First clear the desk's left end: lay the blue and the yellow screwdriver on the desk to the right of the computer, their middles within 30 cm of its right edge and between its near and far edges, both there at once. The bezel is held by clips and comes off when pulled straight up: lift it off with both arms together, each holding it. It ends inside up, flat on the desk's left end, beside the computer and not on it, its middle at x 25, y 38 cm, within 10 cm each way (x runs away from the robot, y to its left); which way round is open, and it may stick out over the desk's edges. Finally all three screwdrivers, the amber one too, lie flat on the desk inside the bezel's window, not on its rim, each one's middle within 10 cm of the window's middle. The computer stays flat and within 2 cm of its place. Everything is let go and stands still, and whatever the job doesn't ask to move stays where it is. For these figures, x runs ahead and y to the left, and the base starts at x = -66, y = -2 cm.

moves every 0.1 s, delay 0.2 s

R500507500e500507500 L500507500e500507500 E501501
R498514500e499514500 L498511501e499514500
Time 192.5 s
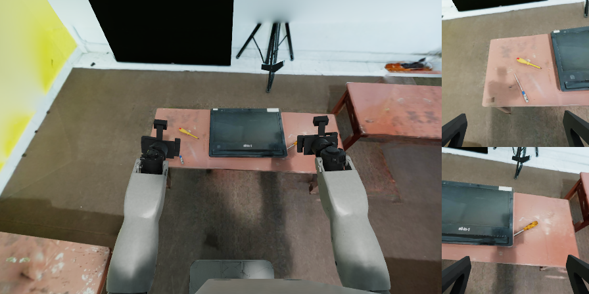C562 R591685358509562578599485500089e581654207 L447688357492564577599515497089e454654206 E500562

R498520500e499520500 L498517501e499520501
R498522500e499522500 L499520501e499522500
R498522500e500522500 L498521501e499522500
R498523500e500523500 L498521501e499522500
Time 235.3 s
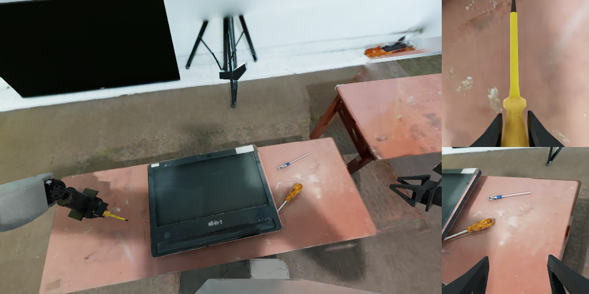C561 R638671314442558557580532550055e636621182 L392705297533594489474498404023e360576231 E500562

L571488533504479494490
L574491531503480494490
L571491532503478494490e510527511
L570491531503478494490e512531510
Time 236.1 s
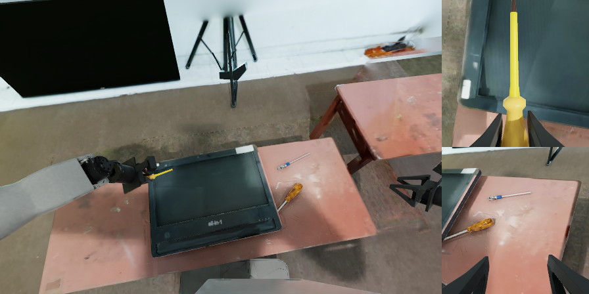C561 R638671314442558557580532550055e636621182 L438691324538590523538507408023e364584236 E500562

L571494525502479494490
L572496521501479494490
L575499518500481494490
L579500520499482494490e556562515
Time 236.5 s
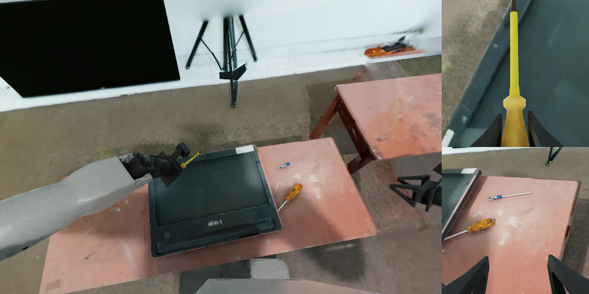C561 R638671314442558557580532550055e636621182 L464689334534586537566506425023e374600243 E500562

L583501525499485495490e564560522
L589500530499487496490e573557530
L593504533498492499490e580548541
L601503537497496500490e586540551
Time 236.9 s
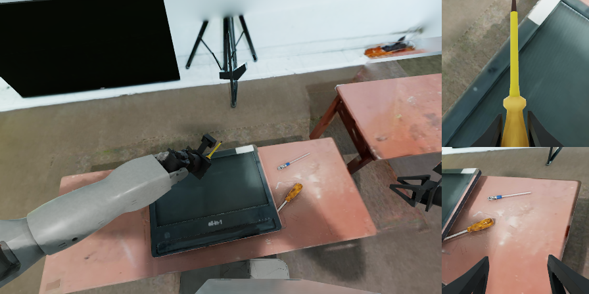C561 R638671314442558557580532550055e636621182 L486687341531585543578503437023e389616248 E500562

L608502543496503501490e590526566
L614499551496509503490e594511580
L617499554496517504490e597493593
L619501556495522506490e602476601
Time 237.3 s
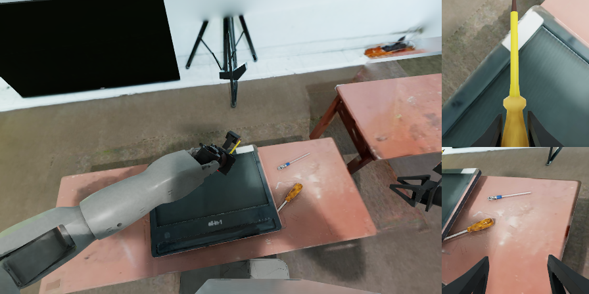C561 R638671314442558557580532550055e636621182 L507693346529587539579501439023e407626258 E500562

L619502558494526507490e608461605
L618503559494529509490e619448604
L609514558495529509490e625446593
L602524557496528509490e635447578
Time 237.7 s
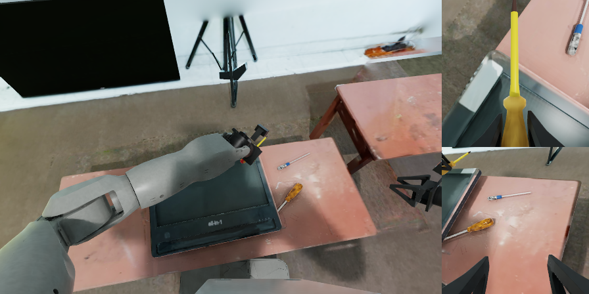C561 R638671314442558557580532550055e636621182 L531697354533590529569498428023e426624277 E500562

L584535551497524508490e630460556
L569544546499520507490e626472536
L553546539500516506490e614482520
L540546533501512505490e603490507
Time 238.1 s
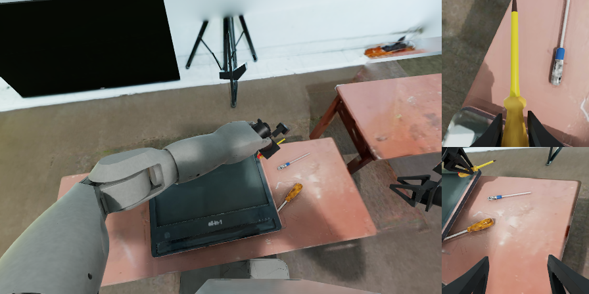C561 R638671314442558557580532550055e636621182 L550706361533593517555496417023e450618291 E500562

L530539526501509504490e588495499
L522532520502507503490e573499493
L517523514502504502490e556501491
L512516507e539503491
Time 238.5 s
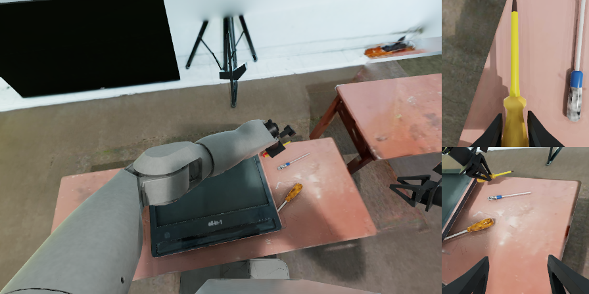C561 R638671314442558557580532550055e636621182 L557719368530594515547498412023e470616293 E500562

L509510499
L506510493
L503508495
L501505497
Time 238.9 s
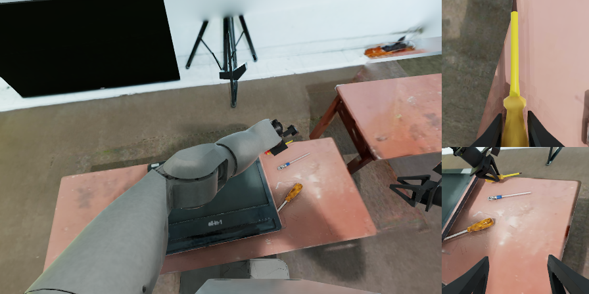C561 R638671314442558557580532550055e636621182 L561722371530594516545501411023e482616292 E500562

L503503497
L502503498
L503503498
L503503497
L502503497
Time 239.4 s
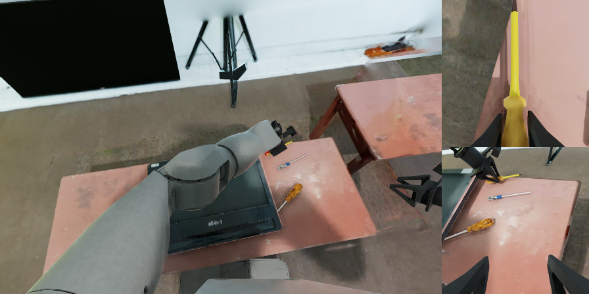C561 R638671314442558557580532550055e636621182 L560723371529594516546501411023e483616291 E500562

L500503498
L500502500
hold
hold
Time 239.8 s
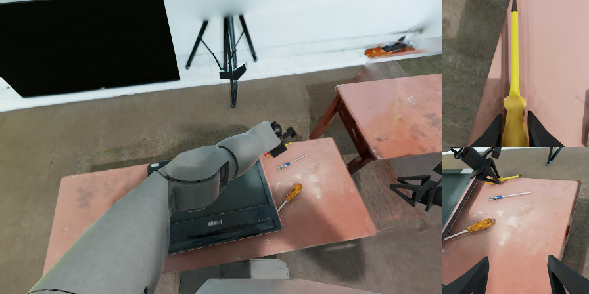C561 R638671314442558557580532550055e636621182 L560723370530594516546500411023e483617291 E500562

hold
L500501500500500500520
L500501500500500500520
L500501500500500500517
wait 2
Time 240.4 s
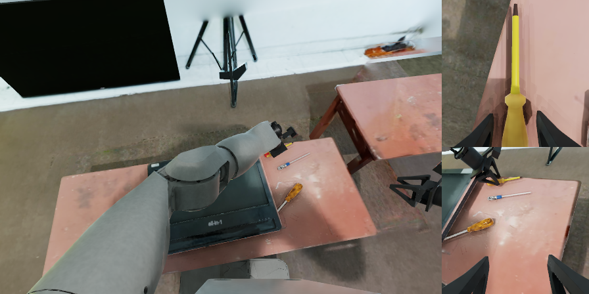C561 R638671314442558557580532550055e636621182 L560723370530594516546500411040e482617291 E500562

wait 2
L500486501
L500470500
L494454500
L486444508501498500500
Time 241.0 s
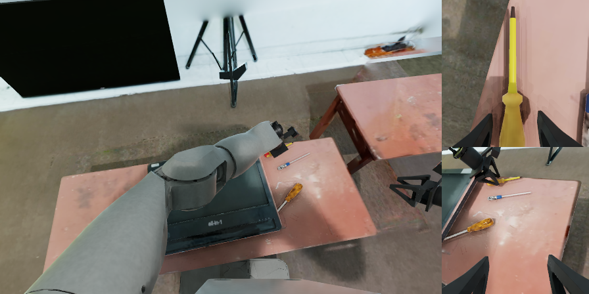C561 R638671314442558557580532550055e636621182 L561721368530594515546500411041e479617291 E500562

R489504501498501497496 L466447502502492500509
R478508502496501495500 L451457490502488500509
R466508503494500495500 L435477472500484500505e417517477
R461513502492501495500 L424494456498481501500e412517468
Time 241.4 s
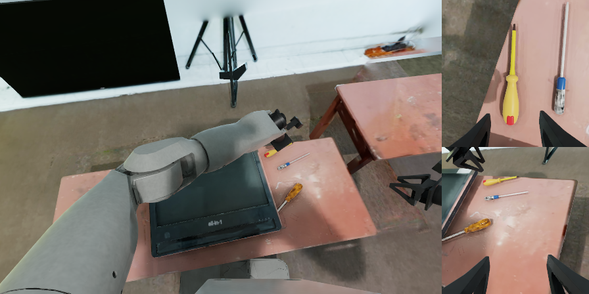C561 R637671316445560557582530548052e636621182 L557701368530594518551500414047e460616294 E500562

R457512504492502494500 L415501448497480501500e410517459
R454509507492502493500 L410497448498478501500e410517451
R450509507491501492500 L406494449498476501500e412515444
R450510508491501492500e490515516 L403495446497475501500e414511439
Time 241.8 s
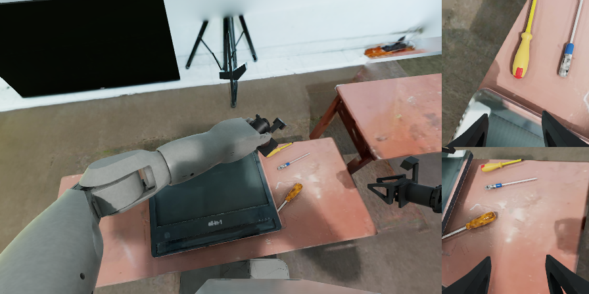C561 R622677316452572550586528542051e633624182 L540697359527594523566500425049e438620287 E500562

R451509509491502492500e504506521 L400499442495475502500e416506437
R451509510491502492500 L399501440494474502500e418499437
R453508509491501491500 L399502440493474502500e421491440
R456510510489502488500e559462568 L399501442492474502500e423482443
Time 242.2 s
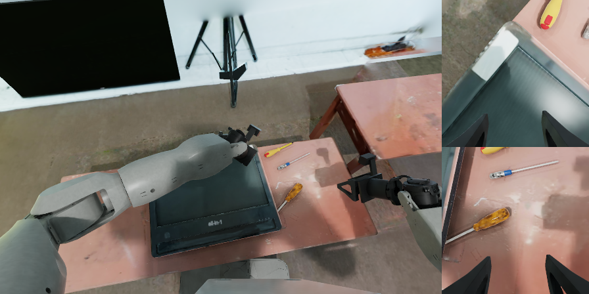C561 R600683317462584540590524536051e631627189 L517695348521594526581498441049e417622274 E500562

R447514509487502486500e548469583 L399502442491474503500e427475446
R439517507484502485500e531480592 L400503443490474503500e430469449
R434519506483503483500e514491598 L401504444489474504500e434465451
R428521506480504481500e498501604 L401505444488474504500e438461453
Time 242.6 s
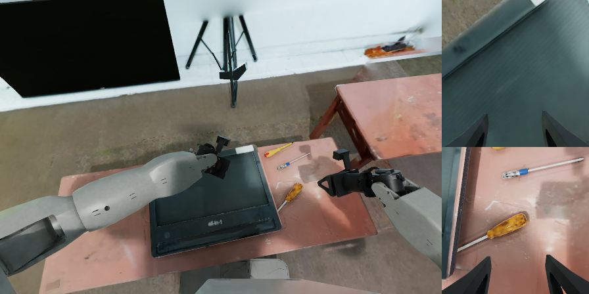C561 R587685320469589534592520533051e643621202 L492694334515596524592496462049e398619260 E500562

R423523505479504479500e486505611 L403506445487474504500e443457455
R419525504477504478500e472513614 L404506447487475503500e447455457
R418526504476503476500e487476653 L411505451488476503500e453455460
R415525504476502476500e488447684 L417504455489478503500e460456464
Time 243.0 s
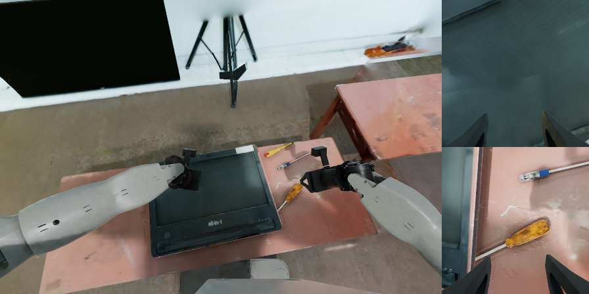C561 R574688322474592528594518529051e644621216 L467696319508599515599494487049e382609247 E500562

R417524502475502475500e483430698 L428504461491482503500e468461470
R424526502474503472500e475417709 L440504468493485503500e475467475
R432527500474503470500e469410710 L458503478495490502500
R440528499474504467500e462404710 L474503484496493501500
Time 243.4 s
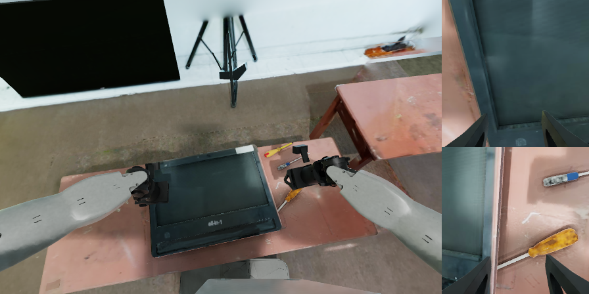C561 R560690324473594523594520528051e642622229 L440697305502600504599497513049e369595237 E500562

R454527498475504467500e465405697 L491503492498497500500
R469525498477505466500e467406683 L496502497
R484524499479505465500e470407670 L499502499
R497523500481505465500e473410656 L500502499
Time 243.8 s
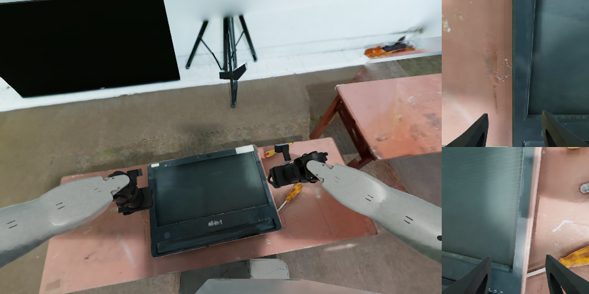C561 R543692324470594516593524528051e639620244 L431697300500600499598500522049e365589232 E500562

R508521501482505465500e476413642 L501502499
R517519503484505466500e479417629 L500502499
R524517504486505467500e481421616 L500502499
R530514506489505469500e484426602 L500502499
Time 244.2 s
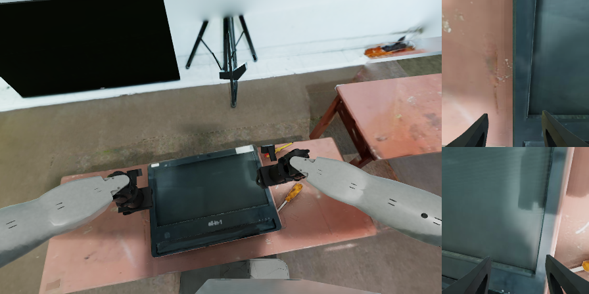C561 R536693323473596510593523528051e636617256 L431697300500600499598500521049e365589232 E500562

R533512508491505471500e486432589 L501502499
R535509509492505474500e488439576
R535506511494505477500e490447564
R532504512496504481500e492455552
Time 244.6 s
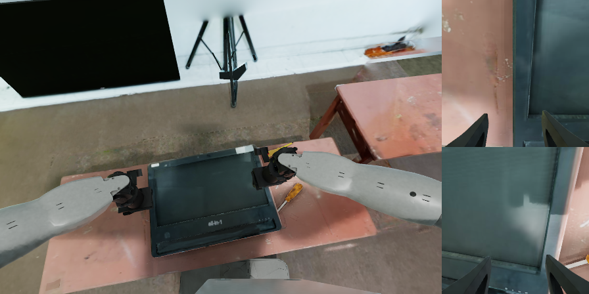C561 R534696321482598504595516526051e634610269 L431697300500600499598500521049e365589232 E500562

R528501513498504484500e494464540
R521499513499503489500e496474528
R513497513500502493500e497484517
R503495511
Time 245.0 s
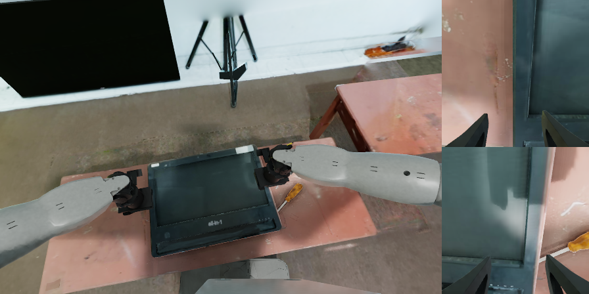C561 R540698321497600499597503523051e632602279 L431697299500600499598500521049e365589232 E500562

R498498504
R498500501
R499502500
R499502500
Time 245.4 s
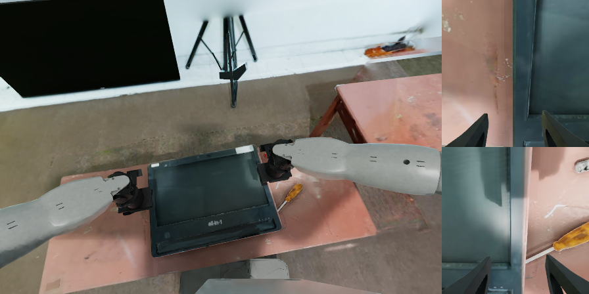C561 R543697325501600500598499521051e632597284 L431697299500600499598500521049e365589232 E500562

hold
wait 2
R500514501501500501495 L502515501500499500496
R502528501501500501495 L505528502
R503533499e494529483 L508532502
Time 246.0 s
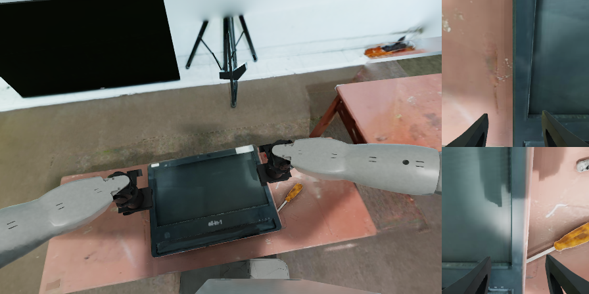C561 R542697325501600500598499521050e631598283 L431697300501600500598500521049e365590232 E500562

R503532494e494532480 L506530499
R501528492e495527482 L503523499
R500524490 L500518500
R500517494 L499514500
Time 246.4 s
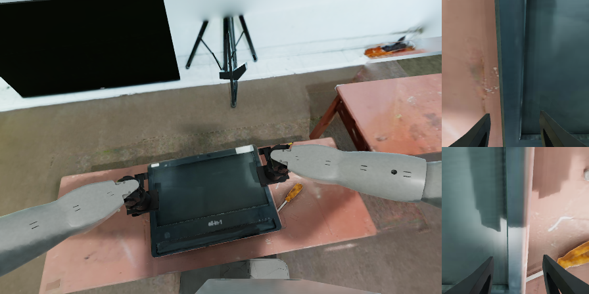C561 R543707326500600502598499521046e629604280 L434707300502600500598499521046e369596234 E500562

R500512499 L499512500
R500509500 L499510500
R500508499e498509494 L501508499
R500506498e499508494 L500506499e500499505
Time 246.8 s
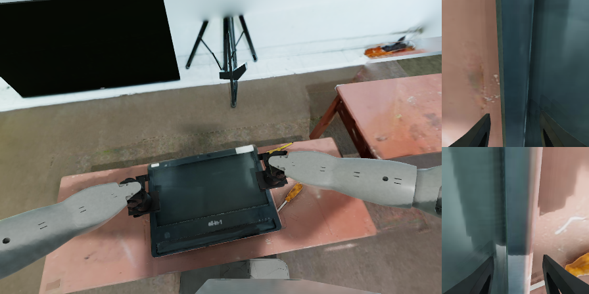C561 R544713324501600500598499521046e628608278 L433712301501600500598499522046e370598234 E500562

R501506495 L499504500e499498504
R501504496 L498499506
R500500500 L500500500500500500500 B500500500
L500500500 B500500500
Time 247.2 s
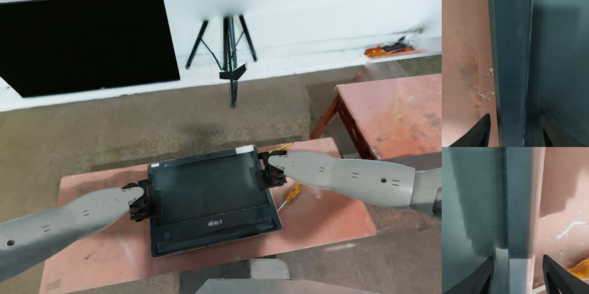C561 R543713325500600501598500521046e627610277 L434714297501600499598499522046e371599234 E500562

hold
L498501501
hold
hold
L499501501
L499501501
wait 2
R500503500 L500503501
R500503500 L500503501
R500502500 L500502501
hold
R499507500 L500508501
R500509500 L500509501
R499508499 L500508500
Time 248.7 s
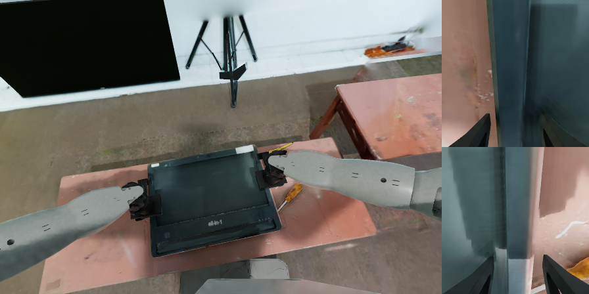C561 R543713325500600501598500521046e627610277 L434714298502600499598498522046e371599234 E500562

R499506498 L501506499
R499504498500500500460 L501503499500500501460
R499503498500500500460 L501501499500500501460
R500503498500500500470 L500503498500500500468
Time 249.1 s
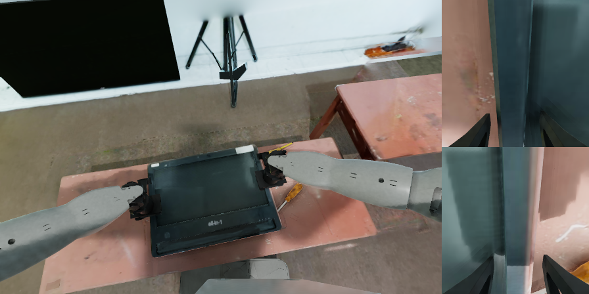C561 R543714326500600500598500521039e626610277 L434715299502600499598498521039e371599235 E500562

R498504498500500501475 L503504499500500499475
R499504498500500501475 L503503499500499499475
R498503497500500501475 L504503499500499499475
R498503497 L503503499
R499503498 L503502499
R500500500 L500500500500500500490
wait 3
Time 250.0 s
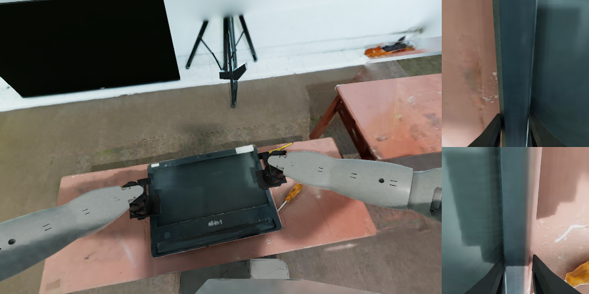C561 R544714326500600501598500521026e627610277 L433714298500600499598500521026e371599235 E500562

hold
hold
hold
L501502499
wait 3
R500500500 L500500499
R500499500 L500499499
L500499500
R500498500 L499499500
R500497500 L499498500
R501497501 L499497500
R501496500 L499496500
R501495500 L499496500
R501495499 L499495500e497493505
R501495499 L499494501e496493506
R501495498 L499492503
R501495498 L499492503
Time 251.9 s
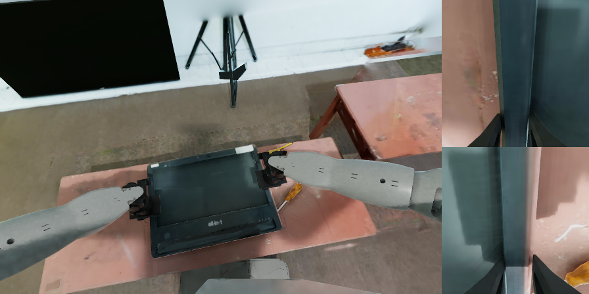C561 R543714326500600502598500521026e627610277 L433714298500600499598500522026e370598235 E500562

R502495498 L499491503
R501494500 L499492504
R501488501 L498486506
R501482502 L498480508
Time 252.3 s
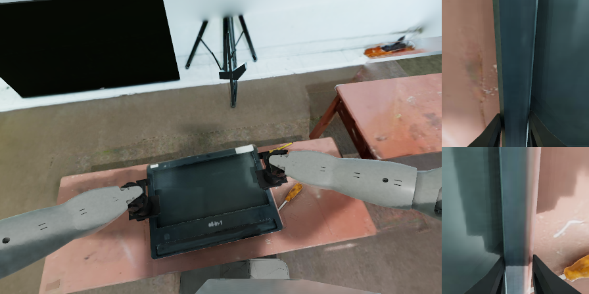C561 R544712325500600501598500521026e628609277 L434712296500600498598500522026e369596235 E500562

R500472504 L497471509
R500466506 L497465512
R499463506 L496461512
R501460510 L496461512
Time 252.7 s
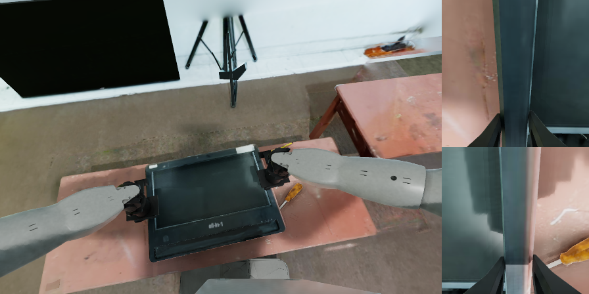C561 R544706323500600499598500521026e630606278 L434706295501600496598500522026e367593234 E500562

R501464511503500499490e506462524 L497468511
R501469511503500499490e504468520 L498473511
R501480510 L498484510
R501491508 L498492509e498494504
